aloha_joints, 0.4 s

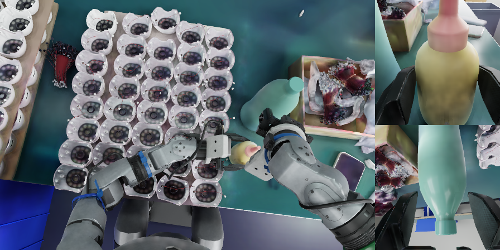R joints -143 -86 121 -28 -12 -8 64, 303 -181 222, 60 -19 -78, 35 93 5, 52. L joints -47 15 -59 22 -36 -3 -29, 251 -160 69, 7 -99 -10, -100 -7 1, 58. Camera 158 14 714, 22 -3 -98, 12 -99 6
[-0.818, 0.267, -1.031, 0.377, -0.631, -0.054, -0.508, 0.71, -2.496, -1.501, 2.108, -0.495, -0.217, -0.142, 1.113, 0.64]

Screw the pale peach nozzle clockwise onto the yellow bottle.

[-0.818, 0.267, -1.031, 0.378, -0.631, -0.054, -0.508, 0.49, -2.470, -1.564, 2.142, -0.673, -0.625, 0.100, 1.078, 0.63]
